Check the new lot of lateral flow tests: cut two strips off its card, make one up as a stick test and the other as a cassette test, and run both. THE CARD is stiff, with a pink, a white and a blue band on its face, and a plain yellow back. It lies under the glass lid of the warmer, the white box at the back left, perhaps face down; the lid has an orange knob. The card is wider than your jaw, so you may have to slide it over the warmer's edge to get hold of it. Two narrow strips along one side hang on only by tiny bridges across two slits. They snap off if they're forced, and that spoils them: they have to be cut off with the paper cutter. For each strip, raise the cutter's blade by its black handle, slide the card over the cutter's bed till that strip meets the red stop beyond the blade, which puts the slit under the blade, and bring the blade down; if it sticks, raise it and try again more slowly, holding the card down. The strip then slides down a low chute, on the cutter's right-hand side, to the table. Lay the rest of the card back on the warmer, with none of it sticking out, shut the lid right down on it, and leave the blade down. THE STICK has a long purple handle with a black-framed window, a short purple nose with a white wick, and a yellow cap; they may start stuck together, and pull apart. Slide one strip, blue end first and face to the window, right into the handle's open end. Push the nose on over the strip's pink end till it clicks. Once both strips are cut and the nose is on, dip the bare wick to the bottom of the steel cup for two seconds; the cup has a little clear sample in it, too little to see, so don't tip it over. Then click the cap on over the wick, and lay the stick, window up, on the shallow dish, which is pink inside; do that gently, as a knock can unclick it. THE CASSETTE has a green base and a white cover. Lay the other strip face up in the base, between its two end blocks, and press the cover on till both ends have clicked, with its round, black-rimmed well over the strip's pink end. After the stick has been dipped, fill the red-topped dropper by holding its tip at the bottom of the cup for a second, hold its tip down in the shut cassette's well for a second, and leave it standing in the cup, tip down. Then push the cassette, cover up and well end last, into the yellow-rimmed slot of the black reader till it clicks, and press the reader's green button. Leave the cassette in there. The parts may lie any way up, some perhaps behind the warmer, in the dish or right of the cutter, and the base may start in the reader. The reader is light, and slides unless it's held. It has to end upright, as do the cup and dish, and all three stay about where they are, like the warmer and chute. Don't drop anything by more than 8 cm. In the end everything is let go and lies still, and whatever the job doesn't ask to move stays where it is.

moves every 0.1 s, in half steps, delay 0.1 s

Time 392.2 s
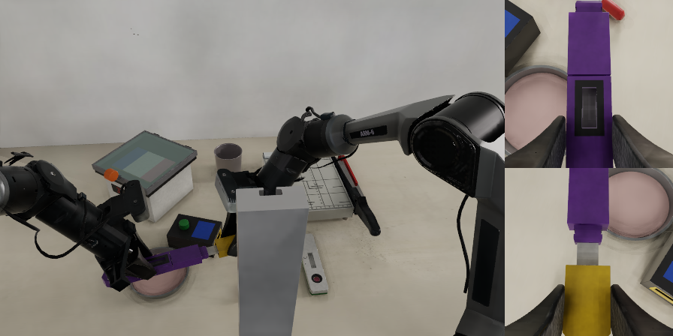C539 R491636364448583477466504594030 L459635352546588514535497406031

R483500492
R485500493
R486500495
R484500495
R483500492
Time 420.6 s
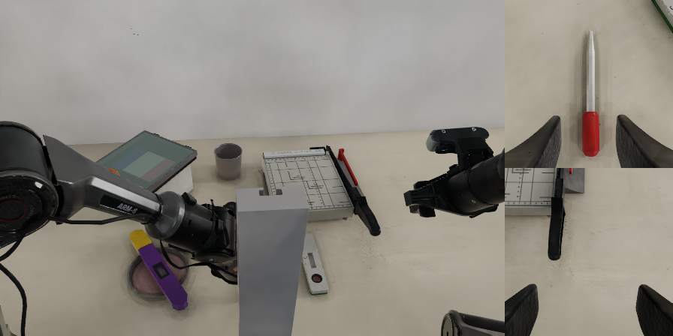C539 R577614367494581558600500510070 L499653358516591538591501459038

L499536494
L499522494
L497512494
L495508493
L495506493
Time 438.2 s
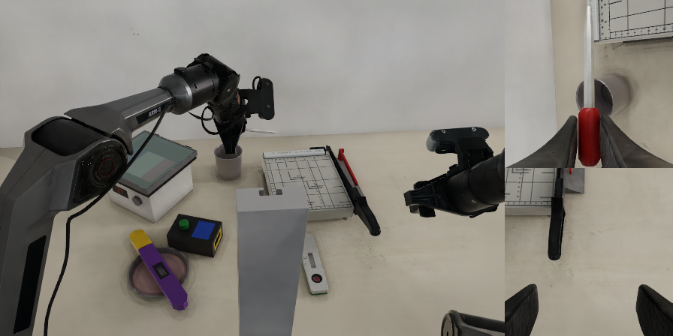C539 R577614367494581558600500510070 L493614426510578561504561421015

L506468499507498493490
L506468499507498493490
L506466499507498495490
L506466501507498495490
L515470485496482474490
L525474470486468455490
L532478459475454440490
L535482451470450435490
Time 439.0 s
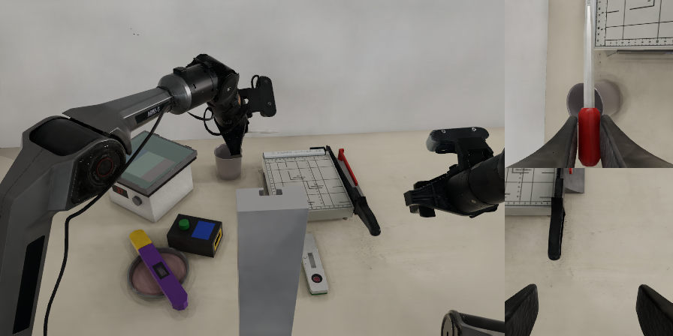C539 R577614367494581558600500510070 L496615423516581557523553418015

L533488449464448436490
L533490447461446438490
L533490447459446440490
L535490445457444442490
L535488445455446446490
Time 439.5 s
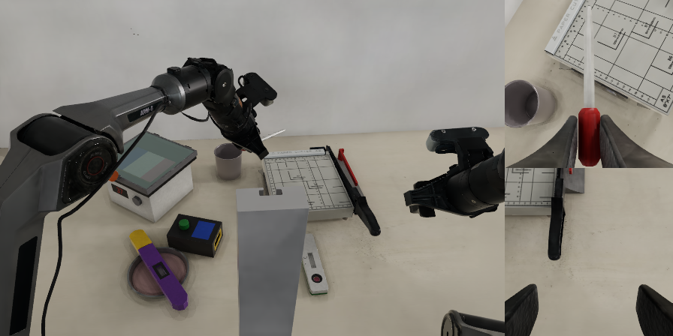C539 R577614367494581558600500510070 L502618414528586543562518423015

L535490445452446449490
L535490445450446451490
L535490445448446453490
L537490443446446457490
L537490443445446459490
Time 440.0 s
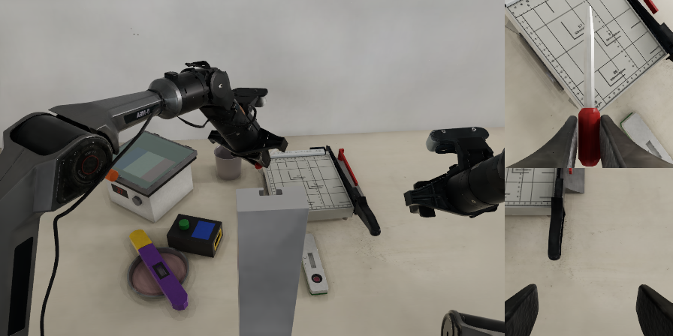C539 R577614367494581558600500510070 L509621403544586525585469457015

L537488443443446463490
L539488441441448463490
L539488441439448466490
L540488439437450468490
L540488439434450470490
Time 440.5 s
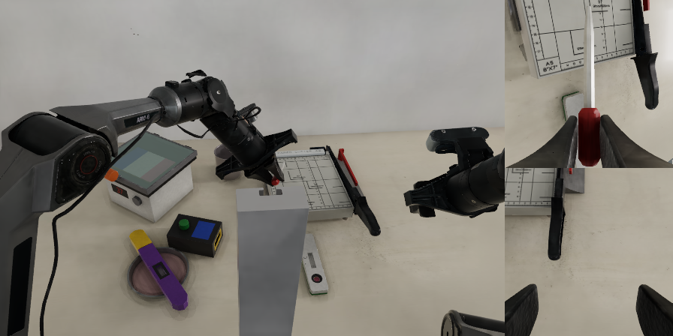C539 R577614367494581558600500510070 L515624394555583510583444502015

L540490439434452472490
L542490440432452476490
L542490440430454478490
L544492438428456479490
L544496436425458481490
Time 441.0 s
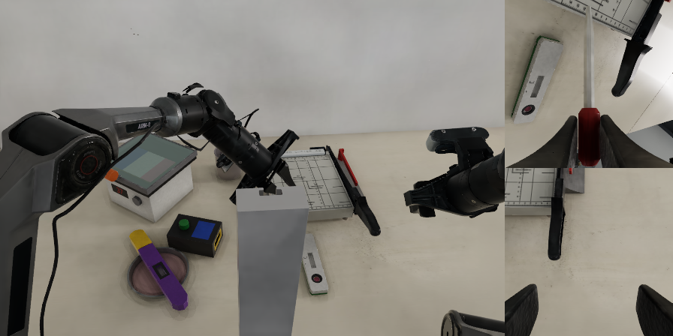C539 R577614367494581558600500510070 L521624384568574497563444554015

L544500436425460483490
L542500436423460485490
L542502438423462487490
L542502440421462489490
L539506441419464491490
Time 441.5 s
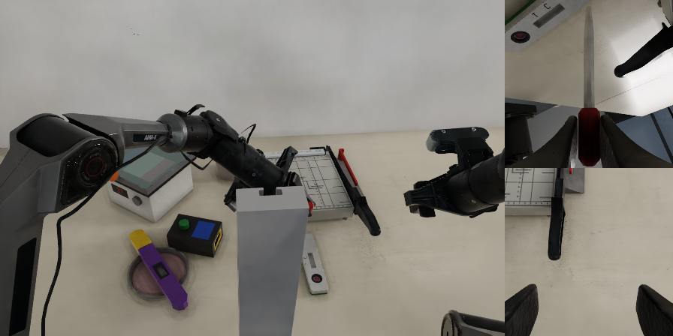C539 R577614367494581558600500510070 L528626375578561485536476590015

L539510441419464491490
L530518453438474492490
L523524464456484494490
L516518477476494498490
L512510483488498499490
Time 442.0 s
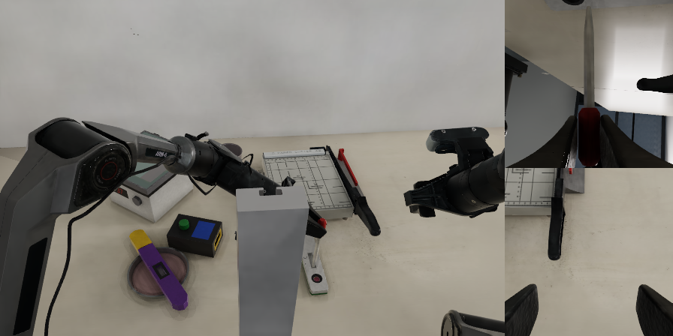C539 R577614367494581558600500510070 L533632368584550480515513598015

L510500483492500499490
L507494485
L507494487
L507494487
L507494487
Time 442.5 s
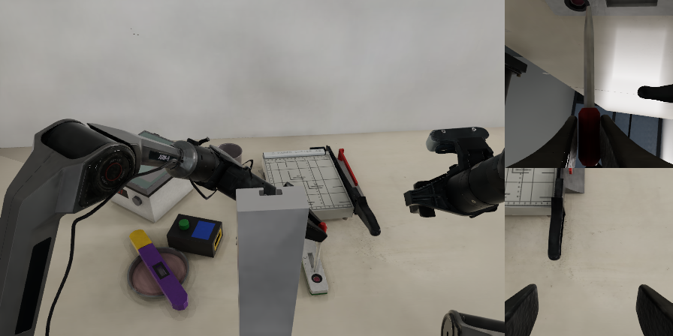C539 R577614367494581558600500510070 L534633368584549480514516598015

L507492487
L507492487
L507492489
L505492488
L505492488
L505492490
L505492490
L505492490
L505492490
L505492490
L505492490
L505492492
L503492494
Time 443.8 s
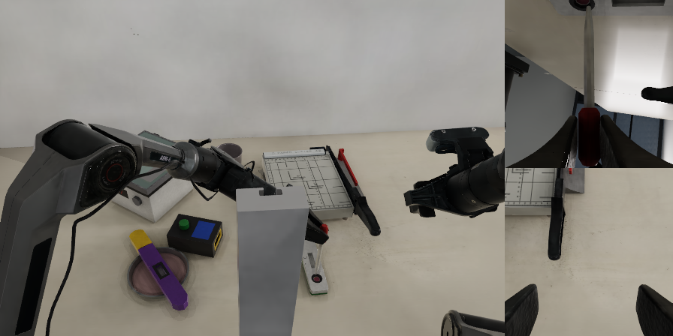C539 R577614367494581558600500510070 L534633367584549479515517597015

L500494496
L500494496
L500494496
L500492498
L500492498
L502492498
L502492498
L500492498
L500492498
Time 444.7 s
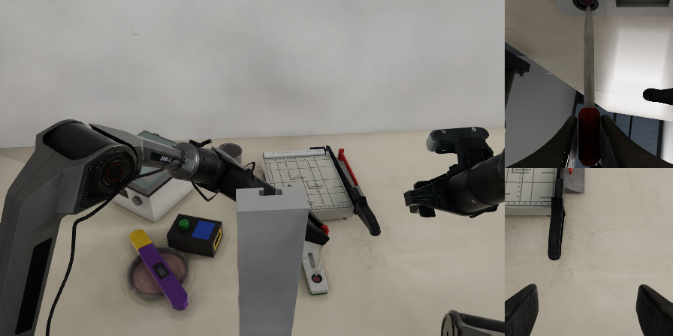C539 R577614367494581558600500510070 L534634366584549479514518597015

L500492498
L500492498
L500492498
L500492498
L500494498
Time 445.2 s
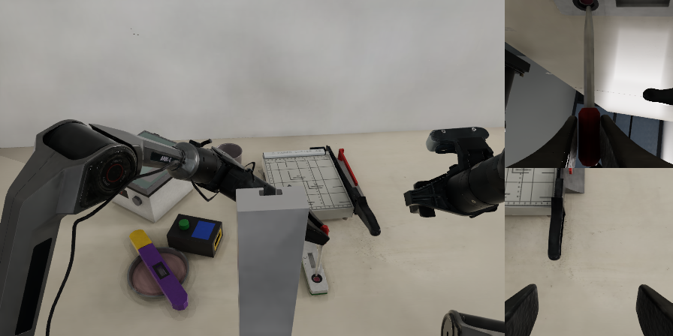C539 R577614367494581558600500510070 L534633366584549478514518597015

L502494498
L500496500
hold
hold
hold
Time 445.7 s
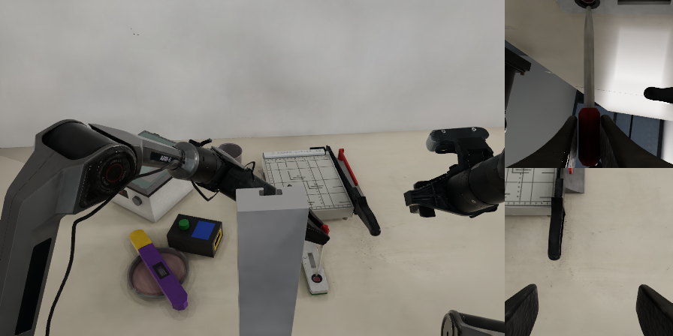C539 R577614367494581558600500510070 L534633366584549478515518597015

hold
hold
L502506498
L502516498
L502520496
L502526496
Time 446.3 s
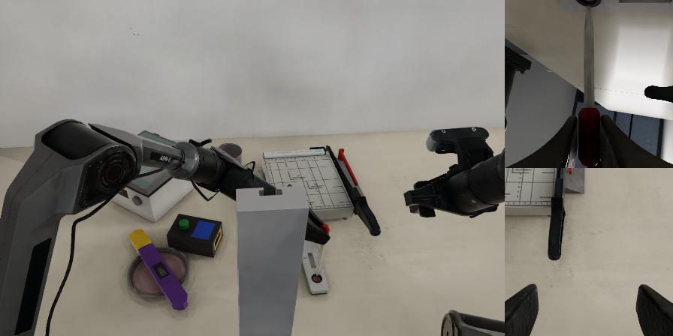C539 R577614367494581558600500510070 L534633366585549478515518597015

L500524498
L500524500
L500520500
L500520500
L498520500
L498520500
L500520500
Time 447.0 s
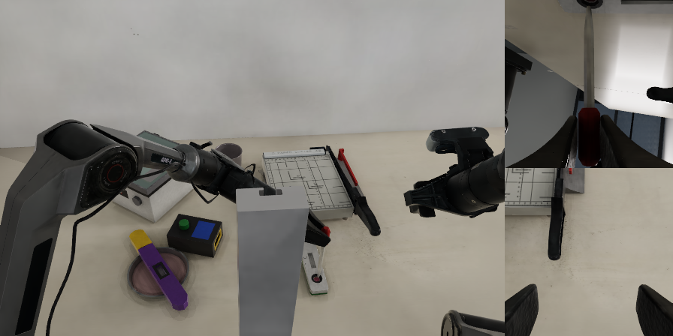C539 R577614367494581558600500510070 L535634366585548478515518597015

L500518502
L500518502
L500518502
L500518502
L500518502
L500516502
L500510502
L500506502
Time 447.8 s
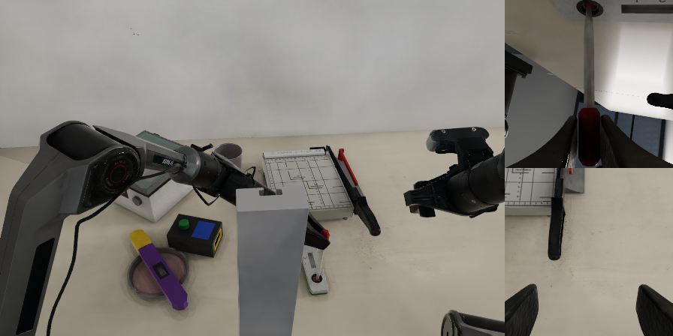C539 R577614367494581558600500510070 L535635365585548478515518597015

L500504502
L500504502
L500504502
L500504502
hold
L500506500
L500508500
L500508500
L498508500
L498508500
L498508500
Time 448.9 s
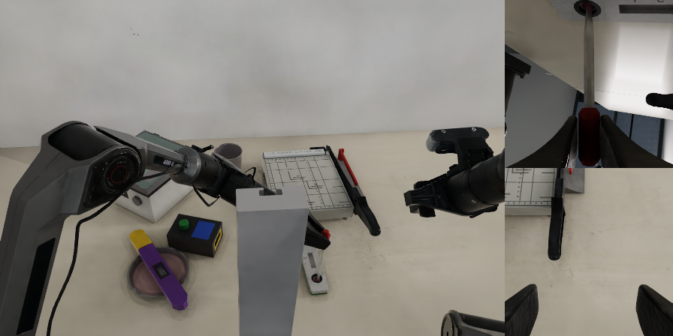C539 R577614367494581558600500510070 L535635366585548478515518597015

L498508500
L498508500
L498508500
L498508500
L498506500
L498506500
L498506500
L498506500
L498506500
L498506500
L498506500
L498506500
L498506500
L498504500
L498502500
L498500500
L498498500
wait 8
L500472500
L498444500
L500444500
L506444503
L505450514499488494490
L502452524498476496490
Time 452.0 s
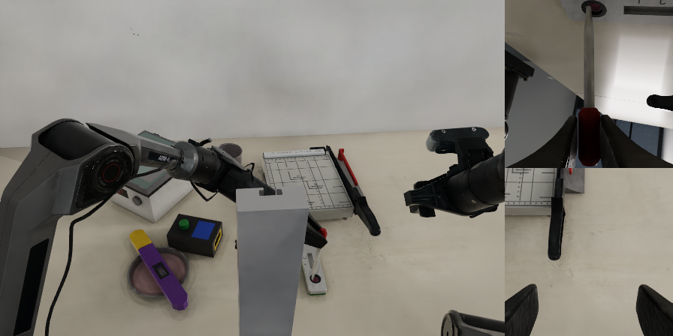C539 R577614367494581558600500510070 L533633365582552478513520597015

L488454549494452499490
L476456570492434501490
L459454595494420501490
L448454612498416502490
L436448629506416501490
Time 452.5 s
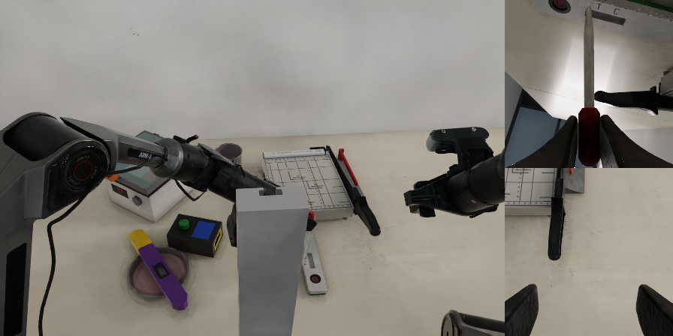C539 R577614367494581558600500510070 L528632376581558507476521595015

L427444640512416499490
L420436649518420498490
L418430651522422498490
L418420653530430499490
L422410656536434501490
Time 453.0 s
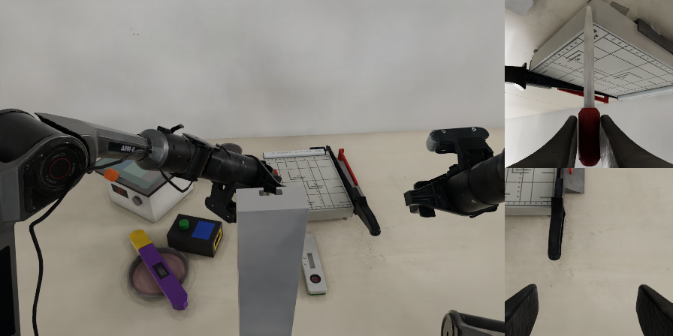C539 R577614367494581558600500510070 L511627403560560553429509570015

L422412656540438506490
L422422654539438510490
L424438650540438520490
L427448644540438528490
L449464600526454522490
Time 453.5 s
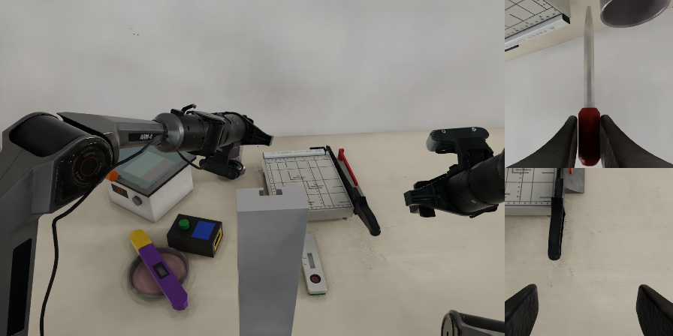C539 R577614367494581558600500510070 L496615434523545587407485532015

L471474556515472515490
L496504522508490505490
L507526511
L511562507505500494490
L510588505
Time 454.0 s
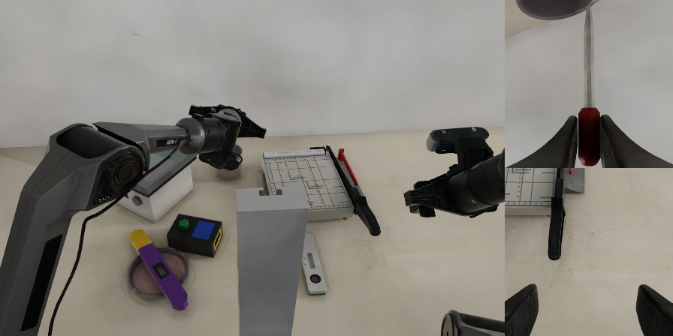C539 R577614367494581558600500510070 L489619444503538592405472514015

L510586503
L510572503
L510540505503502494490
L510516505505502494490
L508500505504500496490
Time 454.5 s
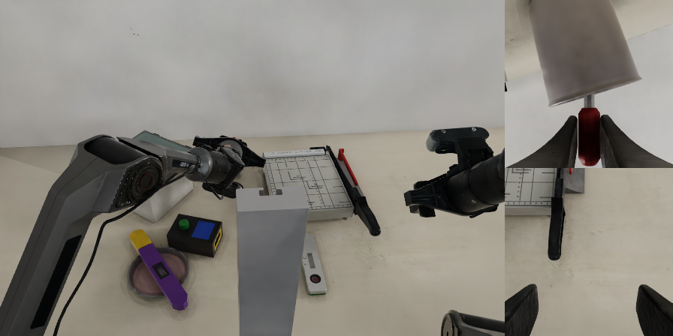C539 R577614367494581558600500510070 L490637444503539592405472515015

L506498505
L504498502
L504496504
L504496504
L504496504
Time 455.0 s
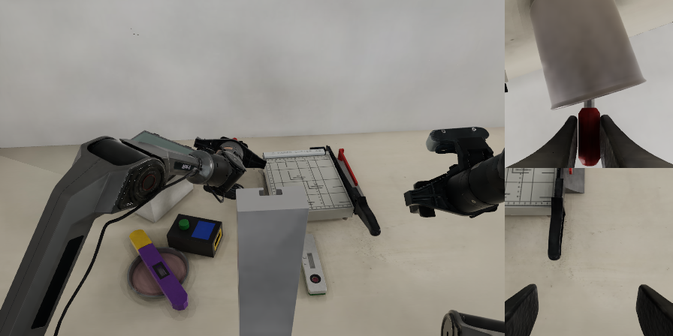C539 R577614367494581558600500510070 L490637444503537593405472514015

L504496504
L504496502
L504496502
L502496502
L502498502
L504496502
L504496502
L502498502
hold
L502498502
L502498502
L502498502
L502496502
L502496502
hold
L502498502
L502498502
L504498500
L502498500
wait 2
R500500500500500500486 L502498500498500498521
R500500500500500500486 L502498500498500498521
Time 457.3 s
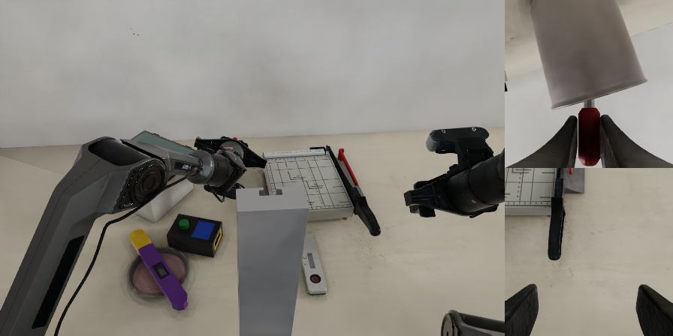C539 R577614367494581558600500510067 L490637445503537593405472514016

R500500500500502500493 L502498500498502498516
L504494502
L504492502
L504492500
L504490502
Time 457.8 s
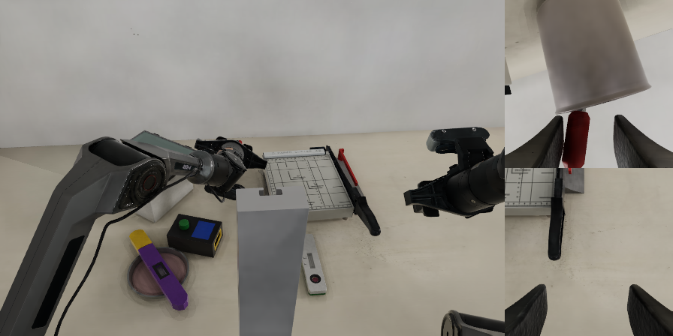C539 R577614367494582558600501509057 L491638444503538592405474514034

L504490502
L502490502
L502490502
L504492502
R494504499503490494500 L503484486
R488506499501482488500 L503478470
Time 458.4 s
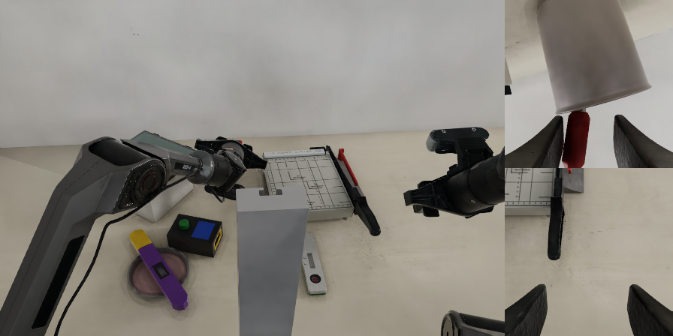C539 R577614367494581558600500509057 L491639444503538592405474515034

R476516496502462474500 L499466442
R466524493503446462500 L501454422
R463528491504436454500 L520456438502516504500
R463528491505434450500 L537460463501530508500
R465528493505434448500 L553468473494550518500
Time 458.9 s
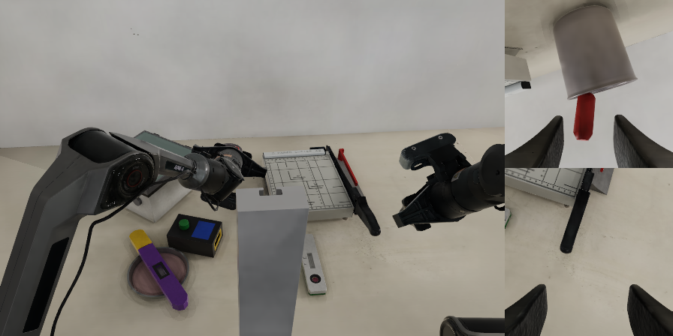C539 R571617367493581558590480539057 L491636433507541591406473519034

R465528493505434450500 L563480466490564525500
R465528493504436452500 L555490451485570533500
R465530493504436452500 L543498442484572539500
R465532493504436452500 L524506430482570545500
R465534493505436450500 L509510422482570549500
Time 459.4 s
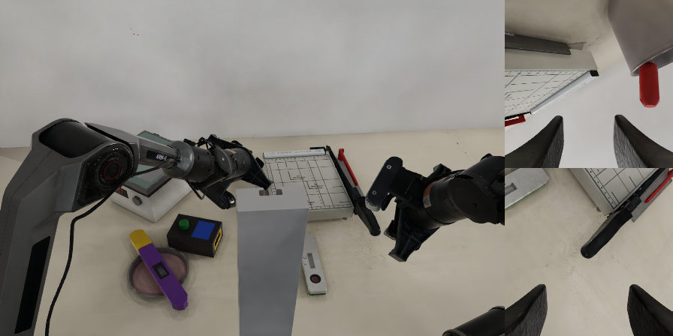C539 R562621365492581558550452572057 L502635425536553577428463559034

R463534493505436450500 L486516414479566550500
R465532493503438450500 L470520411479564552500
R467532491503438450500 L446522409477560556500
R469534491503436448500 L428524407477558558500
R473536490503436446500 L404518407474554562500
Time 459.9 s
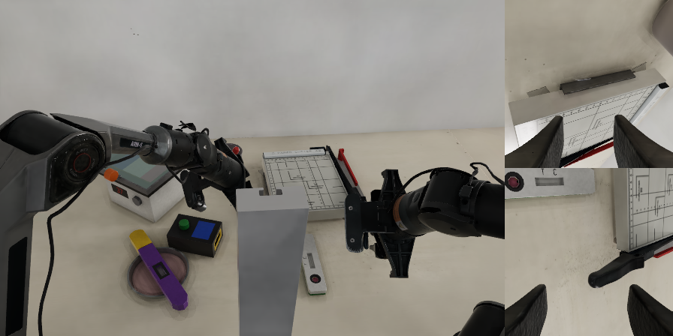C539 R552627364491581558491441580057 L497641406540580545481460589034

R473536490503436444500 L388516408474552564500
R473534492505434444500 L385508419476544560500
R475534492505434444500 L386502429479536554500
R477534492505434444500 L412496450484526541500
R475534492505434444500 L435492464489518529500
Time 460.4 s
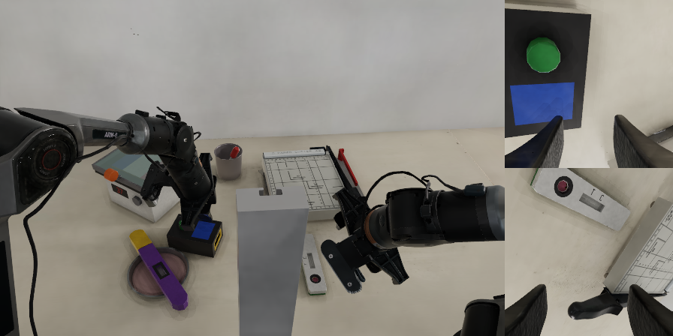C539 R544632363492582557442450564057 L478643392518596522517474595034

R472532493505434446500 L462492478494510518500
R470530495507434446500 L479492488497506508500
R468528495507432446500 L489492493
R464526497507432448500 L490492495
R468522497506438454500 L492490495
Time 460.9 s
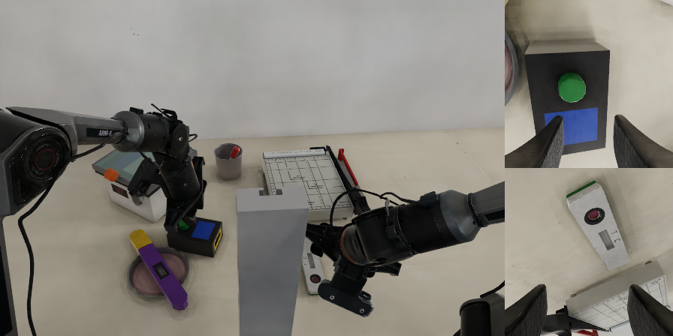C539 R537638361494582557406476526057 L473643390511598518524479595034

R472518499506446458500 L492490495
R480514500505460468500 L494490495
R490510501504472476500 L494490495
R498506502503486486500 L494490495
R502502502501492490500 L494490495
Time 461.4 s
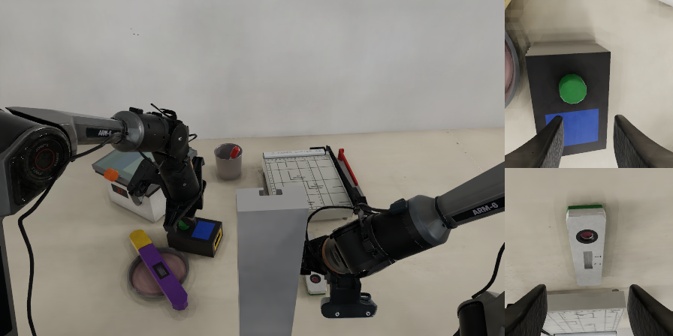C539 R532642361493582557400495495057 L472643390511598518524480595034

R504502502501498494500 L494490495
R504502502 L494492495
R506502503 L494494495
R506502503 L496496496
R506502501 L496498498
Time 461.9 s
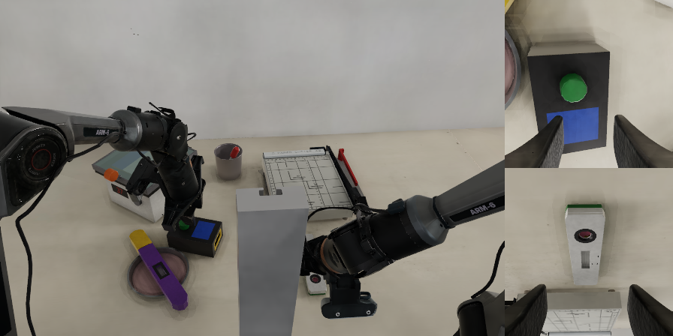C539 R531641361493582557400497492057 L472642389511598519525479595034

R508504501
R508504501
R508504501
R508504501
R508504501
R508502501
R506502501
R506500501
R506500501
R506500503
R506500503
R506500501
R506500501
R506500503
R506500503
R506500501
R506500501
R506500503
R506516503 L500516496493500505540
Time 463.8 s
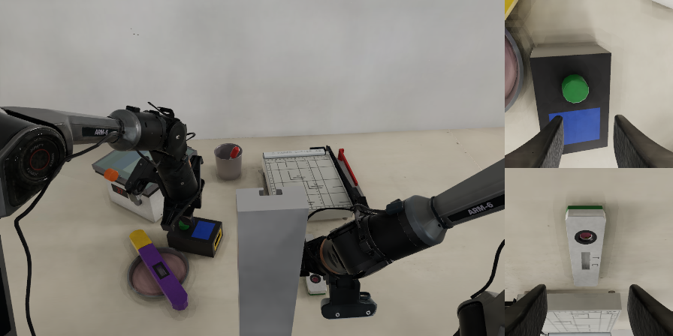C539 R531642361493582557400498492057 L472642389511598518525479595034

R506534503 L499532494485498509540
R506564503 L499560492473496514533
R504586502 L499582492464494517514
R504576500 L501574494473496514505
R502558500 L502556496483496507500
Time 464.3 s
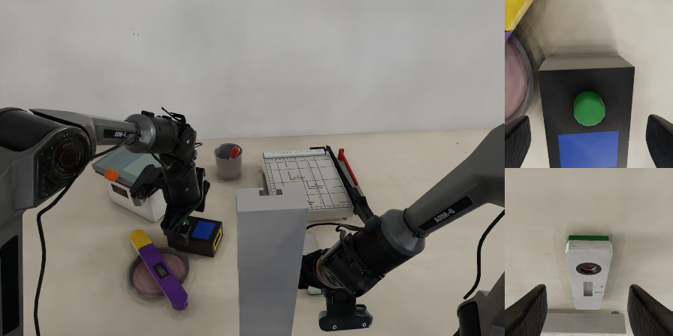C539 R531654361495582557400500492057 L470652387502600502525497597082

R504534500 L504534500494498501500
R506522501 L506522505
R508512501 L508514505
R508506501 L507510507
R510504499 L507510507
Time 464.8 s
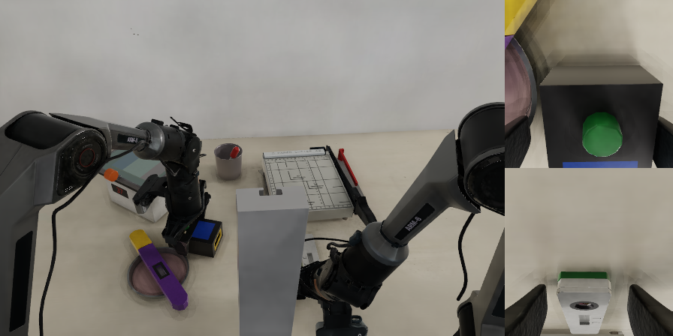C539 R531658361494582557400499492057 L470656387500600499525501597082

R510504499 L507510507
R510504499 L507508507
R510502499 L507508507
R510502499 L507508507
R510502499 L509508507
R510502499 L509508507
R510502499 L507508507
R510502499 L506508505
R510502499 L506508505
R508502499 L506508505
R508502499 L506508505
R508502501 L506508505
R508502501 L506508503
R506502501 L504508502
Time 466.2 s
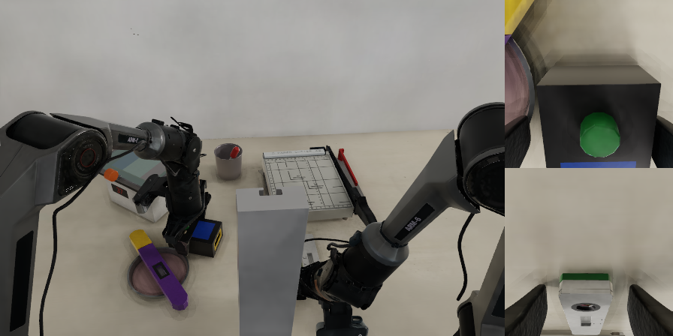C539 R531658361494582557400499492057 L470656387500600499525501597082

R506502501 L504506502
R508502501 L504506502
R506502501 L504506500
R506502501 L504508500
R506502501 L504508500
R506502501 L504506500
R506502499 L504506500
R506502499 L504508500
R510502501500500498494 L504506500500498500494
R512502501500500498494 L502506500500498500494
R510502501500500498488 L504508500500498500488
R506502499500500500488 L504506502500498500488
R506502499500500500488 L504506502500498500488
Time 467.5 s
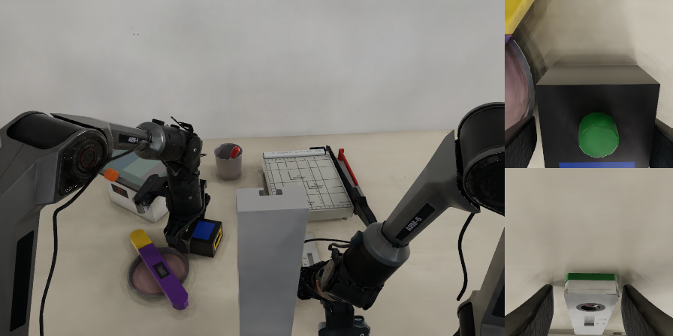C539 R532658361495582557400500492045 L470656387500600499525501597070

R504502498500500500488 L502506498500500500488
R502502498498500500488 L504502500500500500488
R504502498498500500488 L502502498500500500494
R504502498498500500494 L502502498500500500494
R502502498498500500494 L504502498500500500494
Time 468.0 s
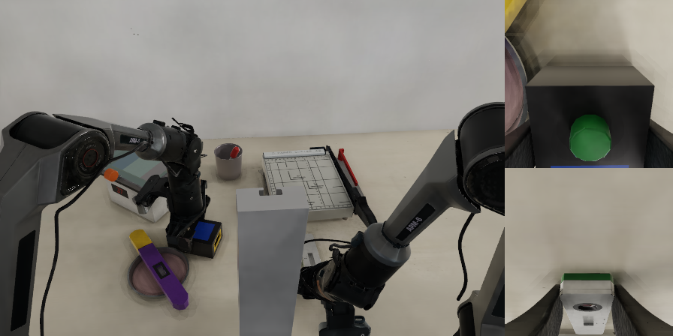C539 R532658361495582558400500492034 L470657388501600500525500597064

R504502498498500500494 L502502498500500500504
R504502498498500500504 L502502498
R504502498
L502502498
R504502498 L502502498
L502502498
L502502498
L502502496
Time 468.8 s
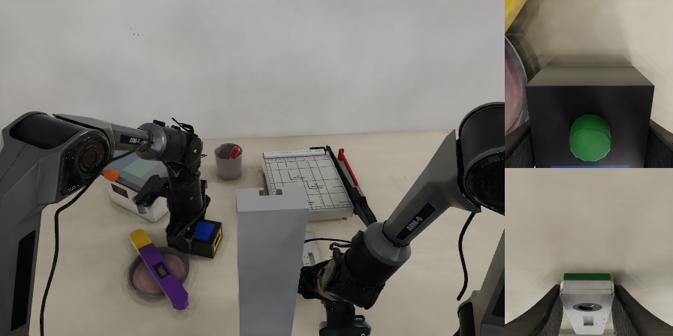C539 R532658361495582557400500492034 L470657388501600500525500597064

L502502496
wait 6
R500486498
R500472500
R496442502497510508500
R491412509498520518500
R483414514493536534500
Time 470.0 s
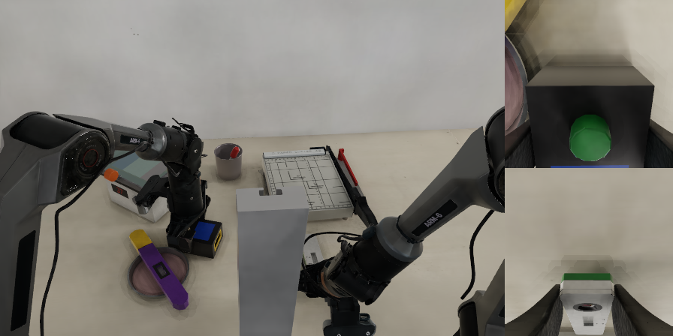C539 R533654360494584554400497493034 L470657387501600500524500597064

R478430516490550545500
R478444518485558551500
R474448518485560557500
R472446518485560559500
R472446518482562561500
